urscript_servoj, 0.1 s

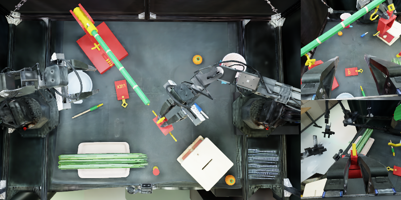R joints -22 -10 23 75 62 -79, -30 -45 319, -64 69 -34, 77 59 -26, 12. L joints 24 -42 35 -22 38 26, 94 155 342, 13 -86 -50, -99 -14 -1, 56. Camera -6 4 1005, 6 -2 -100, 0 -100 2
servoj([-0.3906, -0.1821, 0.4094, 1.3132, 1.0754, -1.3837]) # right
rq_move(207) # right
servoj([0.4238, -0.7313, 0.6162, -0.3850, 0.6587, 0.4534]) # left
rq_move(27) # left

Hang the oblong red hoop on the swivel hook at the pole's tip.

servoj([-0.4122, -0.1619, 0.3992, 1.3606, 1.0713, -1.3855]) # right
rq_move(255) # right
rq_move(25) # left
